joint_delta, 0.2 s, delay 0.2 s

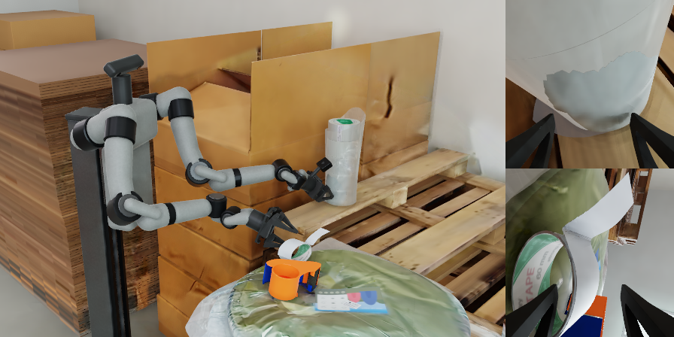R joints -24 32 -54 -108 -55 56 -15, 575 -91 90, 94 -3 -34, 34 4 94, 52. L joints -12 -29 37 -93 -36 38 14, 562 401 46, 49 70 -52, 71 -67 -22, 64. Camera 1008 -1587 874, -32 88 -34, 94 35 0

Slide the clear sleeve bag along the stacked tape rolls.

R500500500500500500500499 L466504534531483481512499
